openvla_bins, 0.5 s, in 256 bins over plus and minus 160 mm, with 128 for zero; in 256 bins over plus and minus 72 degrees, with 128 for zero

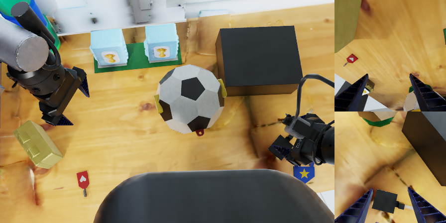R 312 64 827, -48 -10 87, 47 -87 16, 71. L -234 -8 786, 13 40 91, 41 -86 32, 84. Camera 888, 0 -26 -97

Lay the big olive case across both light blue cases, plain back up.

157 159 141 126 127 151 178 57 151 128 118 144 160 209
